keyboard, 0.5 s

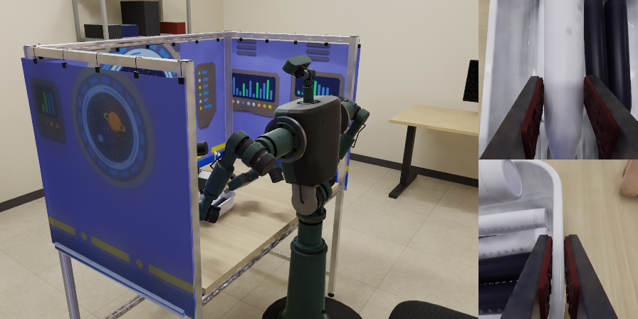R -56 822 1824, -70 63 32, 52 14 84, 6. L -155 800 1741, 23 88 41, 88 -1 -48, 24. Camera 885, 0 34 94, 100 0 0

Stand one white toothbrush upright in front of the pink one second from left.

R> x1 L> r27 w1 x24
